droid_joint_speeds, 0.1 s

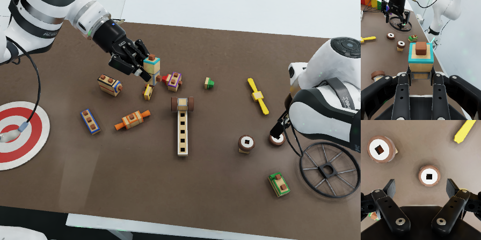R joints 47 -15 -29 -142 -4 133 -30, 426 -244 103, 0 10 -99, 81 -59 -6, 80. L joints -3 7 -8 -108 -55 82 99, 455 141 268, -46 -77 -44, -88 31 37, 32. Camera -7 8 859, 49 6 -87, 10 -99 -1

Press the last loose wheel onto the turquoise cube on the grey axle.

[-0.03, 0.14, 0.02, -0.04, -0.14, 0.07, 0.10, 0.08, 0.00, 0.00, 0.00, 0.00, 0.00, 0.00, 0.00, 1.00]
